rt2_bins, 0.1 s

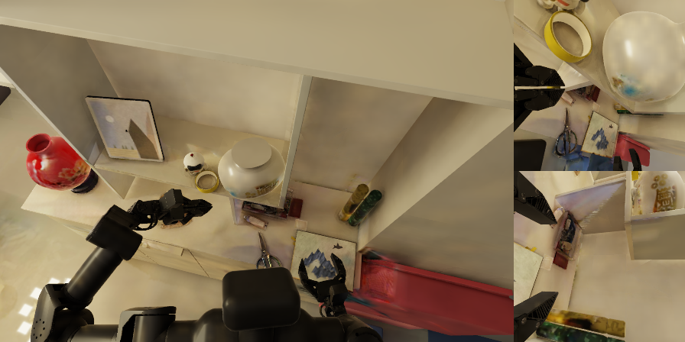R 271 -217 195, 95 16 -26, 16 -99 -1, 103. L 411 162 300, 32 -71 -63, -95 -28 -17, 3. Camera 12 -1 1268, 49 -1 -87, -2 -100 0

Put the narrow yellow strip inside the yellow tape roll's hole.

0 128 128 128 128 128 128 0 131 132 139 119 128 140 255
